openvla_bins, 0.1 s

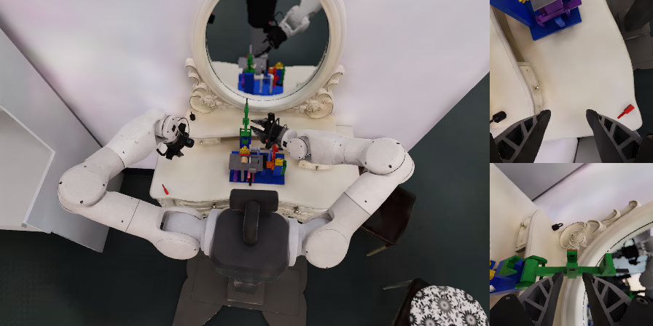R 40 -158 1182, -70 -37 60, 3 -87 -50, 26. L -251 -60 1173, 11 29 95, -33 91 -24, 43. Camera 1242, 1 -47 -88

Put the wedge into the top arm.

129 129 127 128 128 128 80 128 128 128 128 128 128 133
